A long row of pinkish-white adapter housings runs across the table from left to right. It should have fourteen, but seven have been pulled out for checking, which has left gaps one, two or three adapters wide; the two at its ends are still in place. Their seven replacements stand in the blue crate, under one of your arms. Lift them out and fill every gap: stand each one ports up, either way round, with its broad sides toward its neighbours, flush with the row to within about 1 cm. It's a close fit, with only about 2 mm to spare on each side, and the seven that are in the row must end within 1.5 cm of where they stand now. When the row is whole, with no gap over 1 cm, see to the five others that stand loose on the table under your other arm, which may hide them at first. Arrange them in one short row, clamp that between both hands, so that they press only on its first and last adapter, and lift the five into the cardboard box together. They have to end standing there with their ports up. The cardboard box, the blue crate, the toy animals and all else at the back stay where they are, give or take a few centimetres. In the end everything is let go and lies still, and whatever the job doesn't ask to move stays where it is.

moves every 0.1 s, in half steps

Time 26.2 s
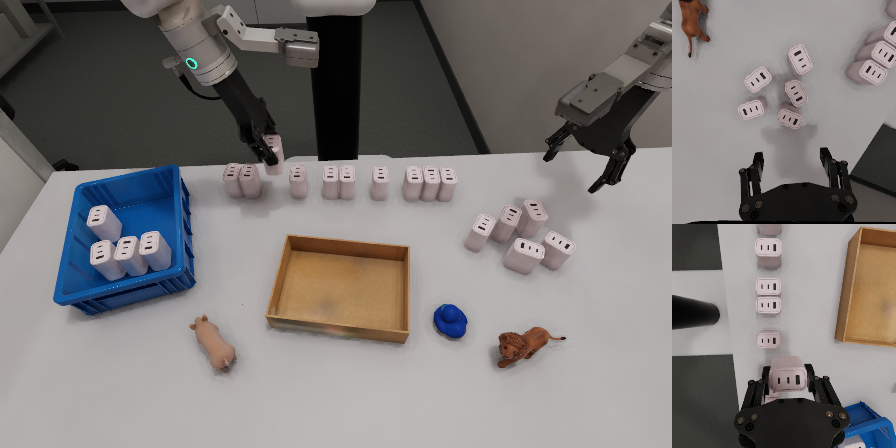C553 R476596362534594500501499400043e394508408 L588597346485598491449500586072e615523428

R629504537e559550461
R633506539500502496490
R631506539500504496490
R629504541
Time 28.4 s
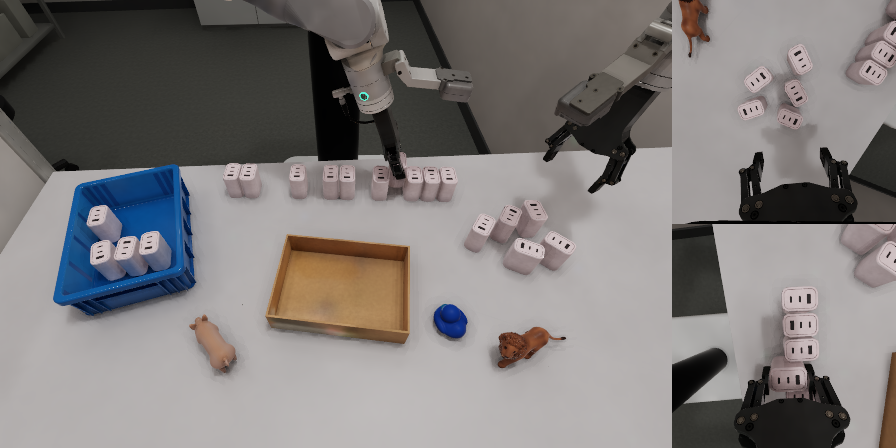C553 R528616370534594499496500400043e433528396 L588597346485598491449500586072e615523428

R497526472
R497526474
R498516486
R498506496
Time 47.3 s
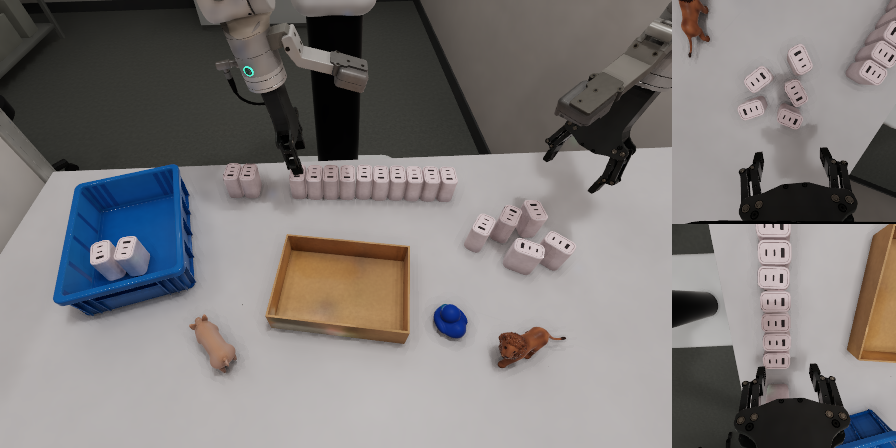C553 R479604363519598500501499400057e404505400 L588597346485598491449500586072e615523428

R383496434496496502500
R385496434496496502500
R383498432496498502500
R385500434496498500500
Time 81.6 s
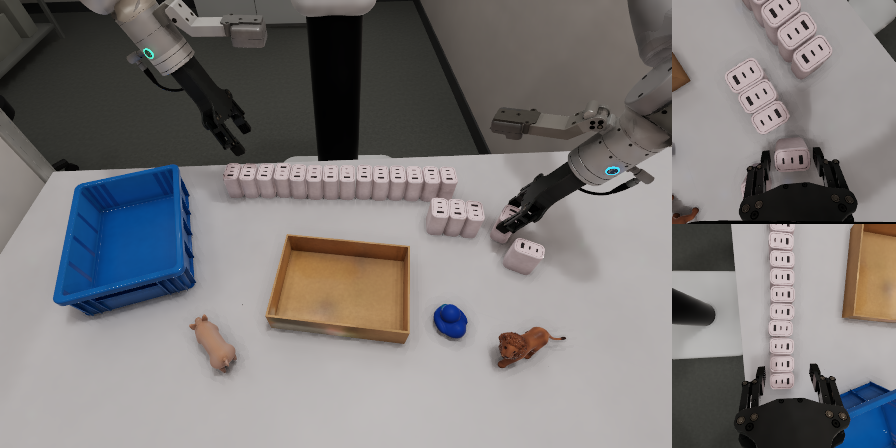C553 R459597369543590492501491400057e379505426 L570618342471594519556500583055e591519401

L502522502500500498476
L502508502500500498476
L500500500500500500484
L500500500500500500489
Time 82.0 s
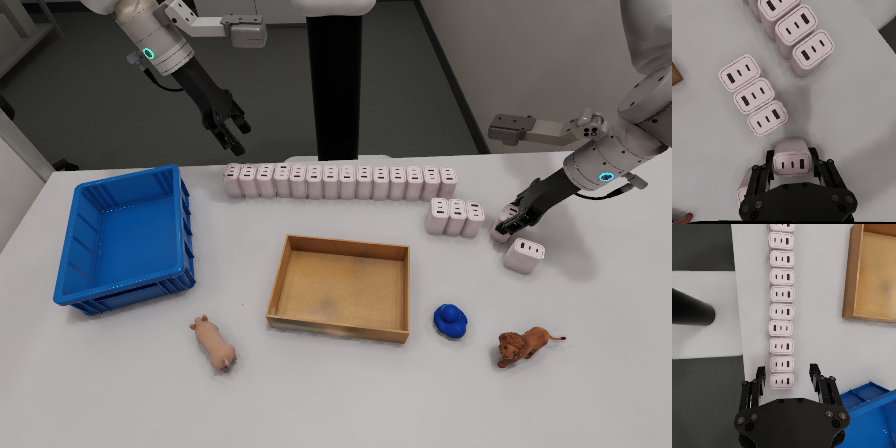C553 R459597369543590492501491400057e379505426 L570620342472594519556500583043e590520401

L500500498500500500489
L500500498500500500489
L500472500
L500442500
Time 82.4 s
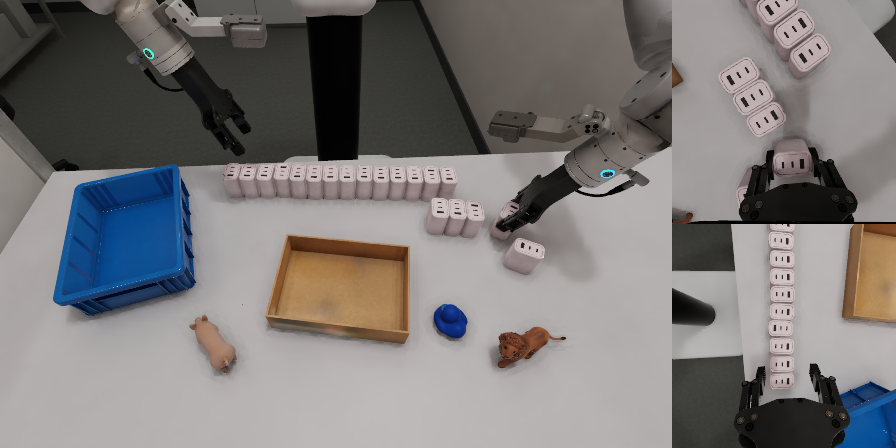C553 R459597369543590492501491400057e379505426 L570617343472594520556499583043e591518402

L498410494e538428509
L494398494498498502490e536422511
L492432498498472498490
L478470502498448498490
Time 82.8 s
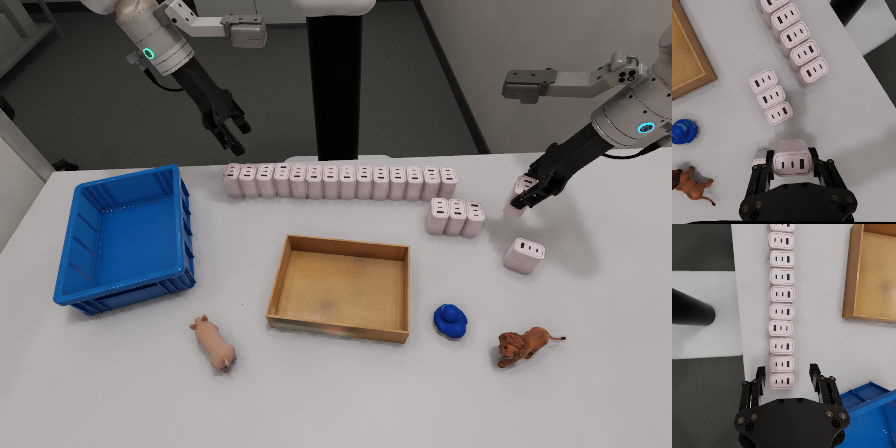C553 R459597369543590492501491400057e379505426 L568602342469594514543500590043e599507405

L472496509500446500490
L470500505500446502490
L480532504500468502490
L490560504500490500490
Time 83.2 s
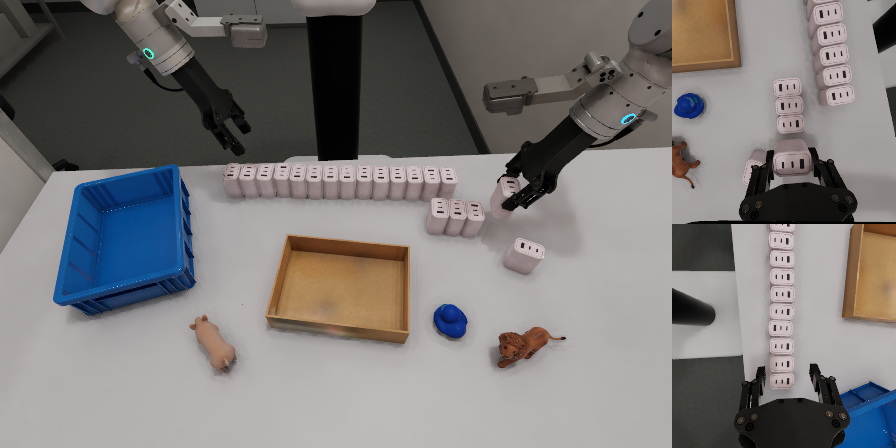C553 R459597369543590492501491400057e379505426 L564606342466594504514501599043e604506409

L496570506
L496564504
L496552502
L496546502
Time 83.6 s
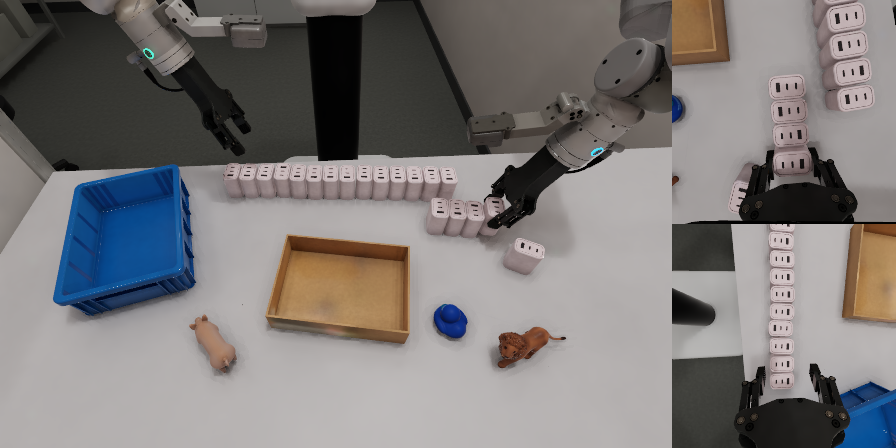C553 R459597369543590492501491400057e379505426 L563618343466594505514500599043e601512407

L498526500
L500510500
hold
hold
hold
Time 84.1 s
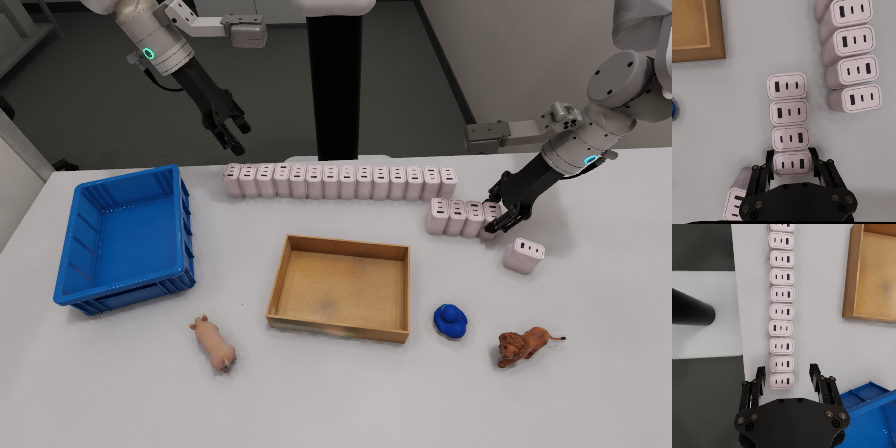C553 R459597369543590492501491400057e379505426 L563620343466594505513500599043e600513406

L500500498500498500514
L500500500500500500513
L500500500500500500510
hold
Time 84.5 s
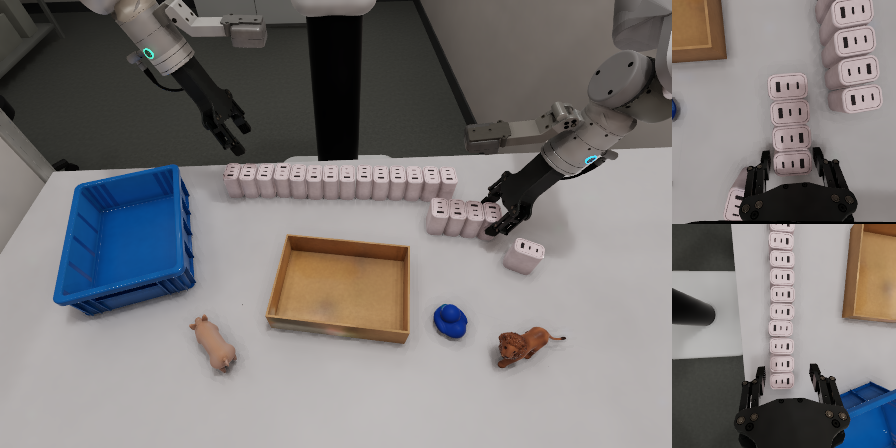C553 R459597369543590492501491400057e379505426 L563620343466594505513500599055e600513406

hold
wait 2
L500472500
L500444500
L502424488498486502500
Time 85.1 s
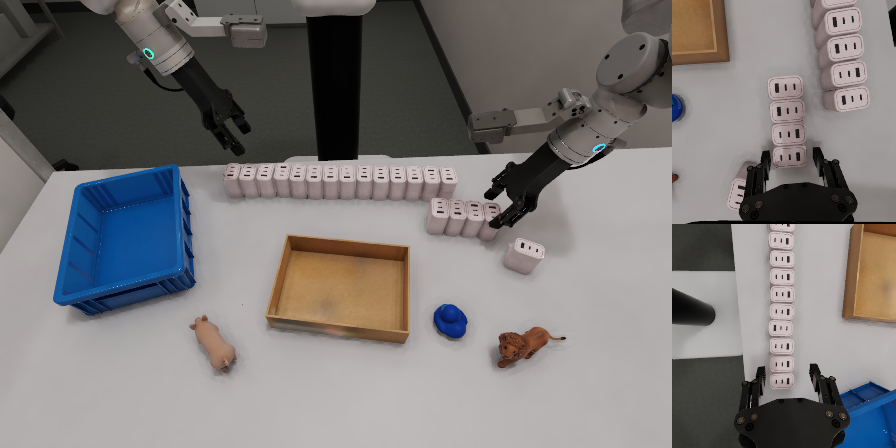C553 R459597369543590492501491400057e379505426 L563614343466594505511499599055e602510408

L504422478498470502500
L511450468498450500500
L515480460498436500500
L517496464500432500500
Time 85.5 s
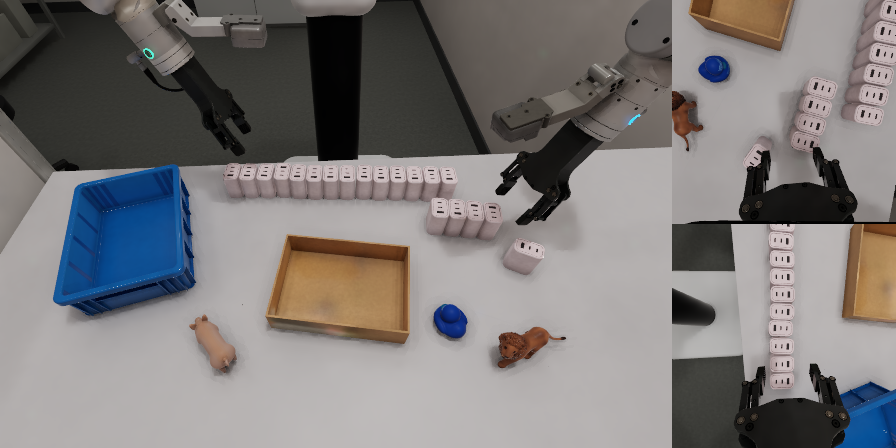C553 R459597369543590492501491400057e379505426 L566605336468594490471500596055e606507411

L517498464500432500500
L517498464500432502500
L517500464500432502500
L517502466500434500500
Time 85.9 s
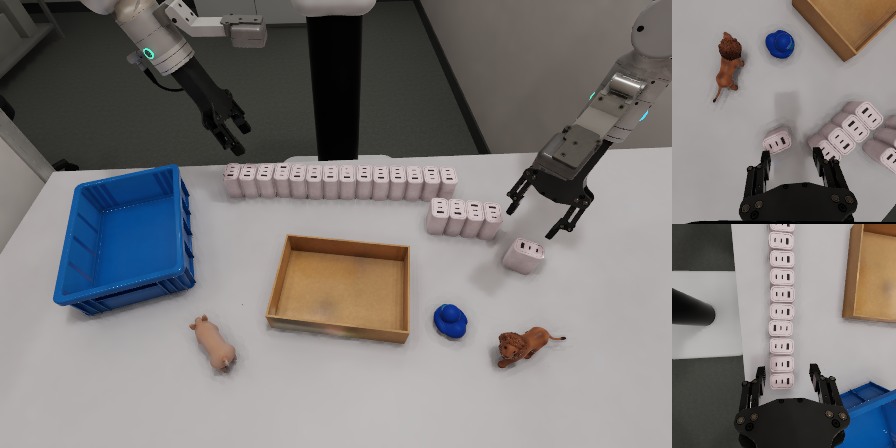C553 R459597369543590492501491400057e379505426 L571605328477594475428500569055e607511413

L515504466500436500500e496546506
L506528478500458502500e490548500
L500552490500476502500
L502538498500490500500
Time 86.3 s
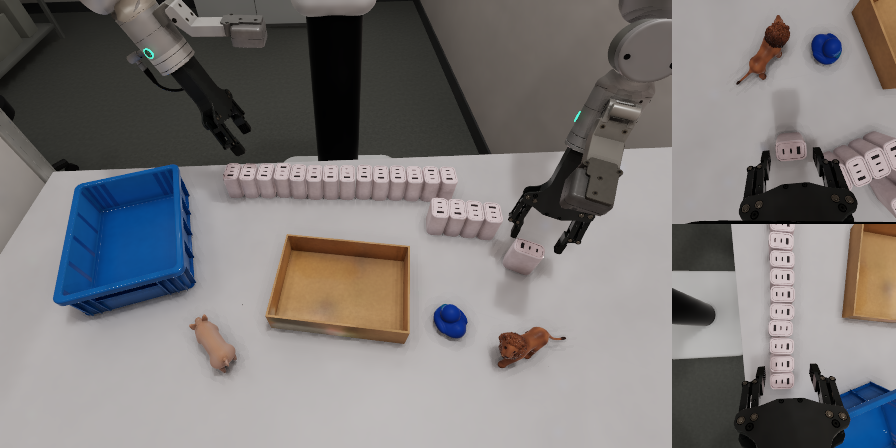C553 R459597369543590492501491400057e379505426 L573611324484594470412500547055e605518413

L498512500
hold
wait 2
L500518498
L500536498
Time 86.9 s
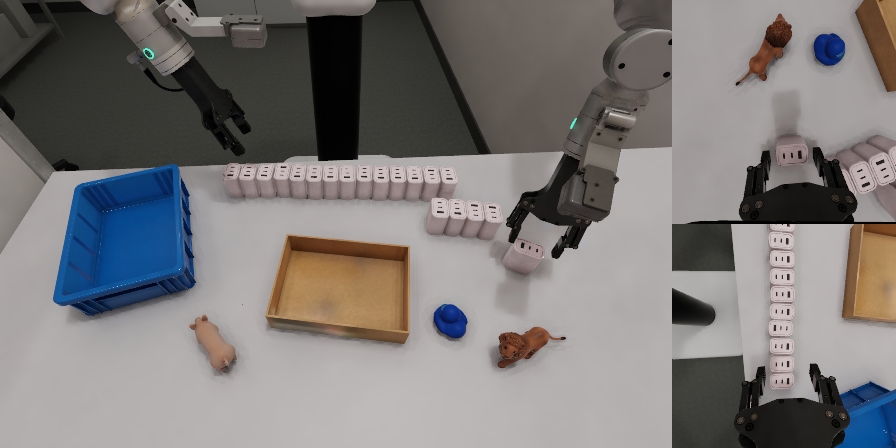C553 R459597369543590492501491400057e379505426 L572614323484594469411500546055e605520413

L500546504
L500542504
L500524504502500500476
L500510504502500500476
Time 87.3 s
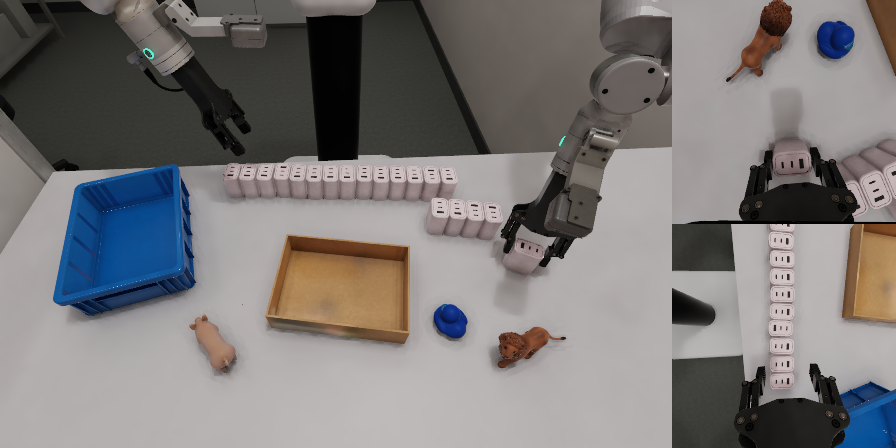C553 R459597369543590492501491400057e379505426 L572620323484594469411500546045e603522412

L500502500500500500484
L500500500500500500489
L500502502500500500489
L500502502500500500489
L498470502
L498438500
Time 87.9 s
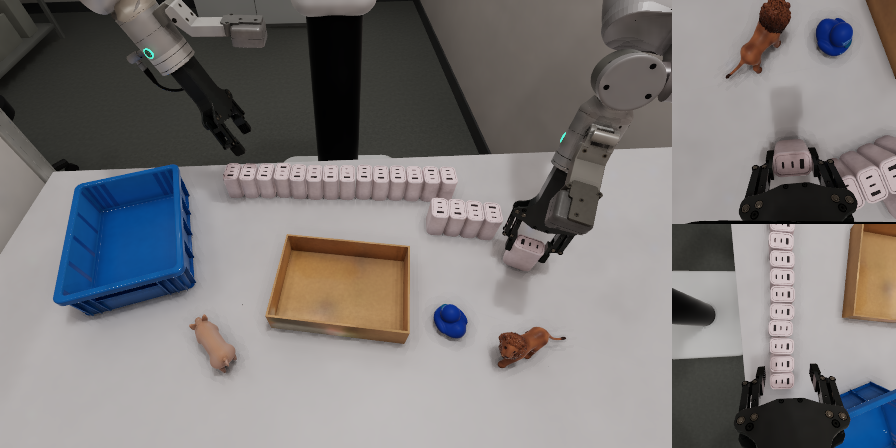C553 R459597369543590492501491400057e379505426 L573617324484594470411500546043e604521412

L498406494498504500490
L498394498498508500490
L496430510498532500490
L496470522498554502490
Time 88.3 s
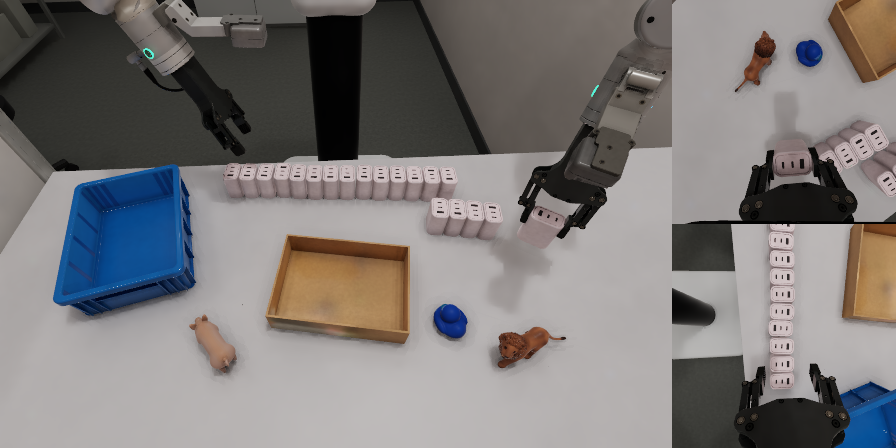C553 R459597369543590492501491400057e379505426 L571602326479594472420500561043e608513414

L501496534500562500490
L503496532500560498490
L503496532500560498490
L503496532500560500490
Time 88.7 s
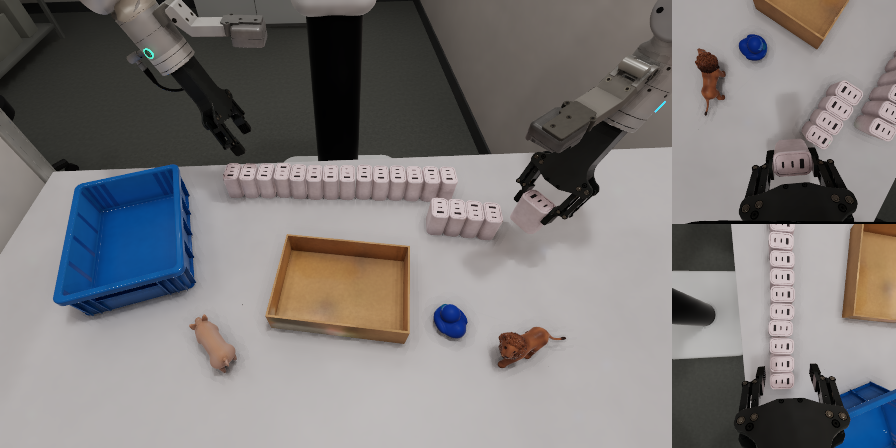C553 R459597369543590492501491400057e379505426 L571602333469594485456500590043e609508414

L503498530500560500490
L501498530500560500490
L499498530500560500490
L501500528498560500490
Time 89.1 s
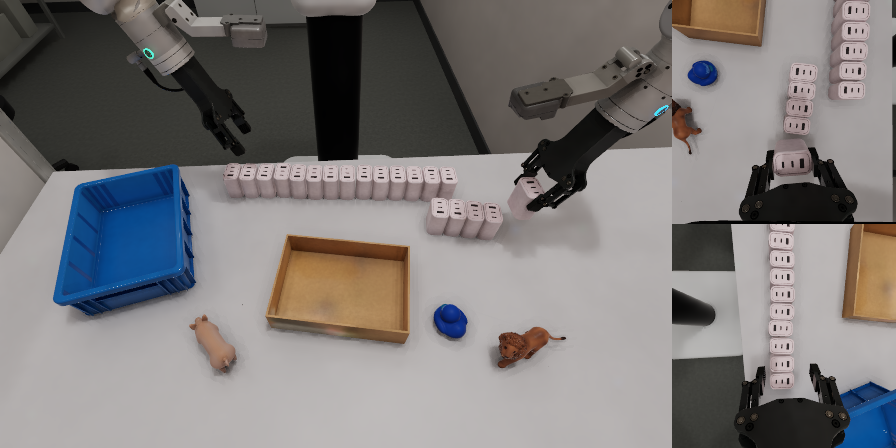C553 R459597369543590492501491400057e379505426 L571602340465594500500500600043e607507412

L502532516498538498490
L502562506500516498490
L500572508502506500490
L500566506
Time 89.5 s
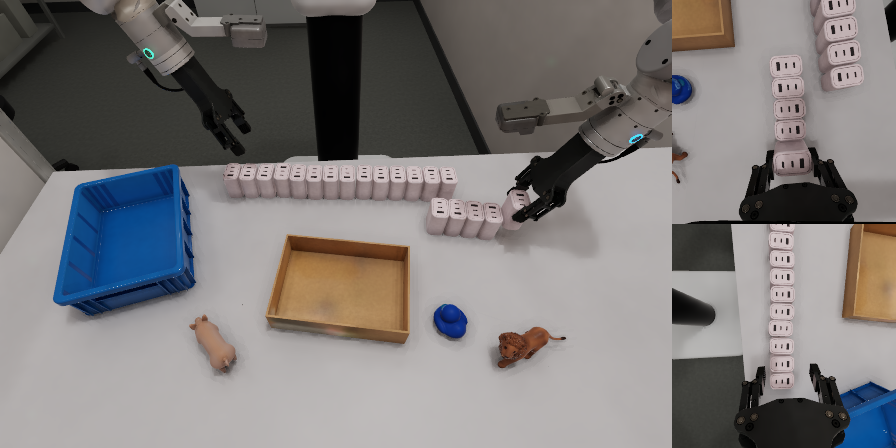C553 R459597369543590492501491400057e379505426 L570612342466594504513501599043e603511409

L498556502
L494548502
L496526502
L500510502
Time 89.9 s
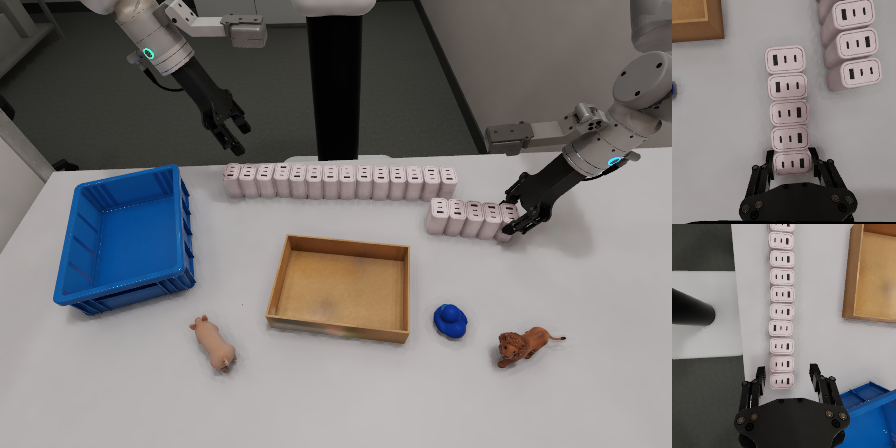C553 R459597369543590492501491400057e379505426 L570620342466594504513500599043e601515408

hold
hold
hold
hold
L498500500500500500514
